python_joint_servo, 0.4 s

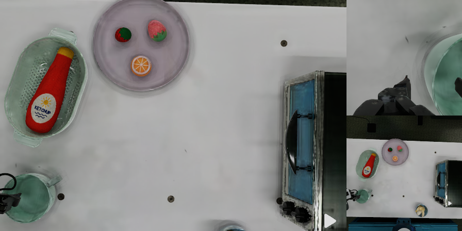R joints 41 30 10 -119 -8 143 78, 343 433 65, -5 -10 -99, -34 -93 11, 55. Camera 503 21 1061, 4 -2 -100, 2 -100 2
arm.servo_j([0.718, 0.524, 0.181, -2.079, -0.134, 2.500, 1.357])
arm.gripper.move(0.055)

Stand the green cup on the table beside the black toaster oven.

arm.servo_j([0.726, 0.547, 0.172, -2.078, -0.146, 2.532, 1.366])
